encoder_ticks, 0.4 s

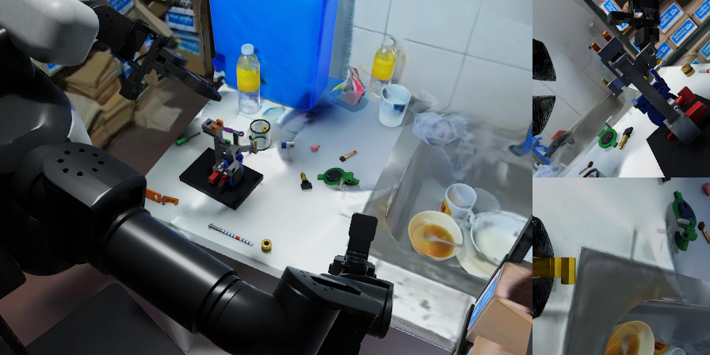R joints -79 -79 121 -98 -75 -1 5, 462 -368 17, 60 35 -72, 49 -87 0, 18. L joints -47 56 -55 -89 -93 -36 39, 481 90 191, 18 -95 -26, 66 31 -68, 13. Camera -143 -708 1068, 46 46 -76, 71 -70 0
1152,1152,3423,939,1200,2037,2101,18,1518,2687,1424,1032,990,1642,2495,13

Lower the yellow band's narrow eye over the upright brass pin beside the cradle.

1089,1074,3398,746,1328,2114,1967,0,1518,2687,1424,1032,990,1642,2495,12
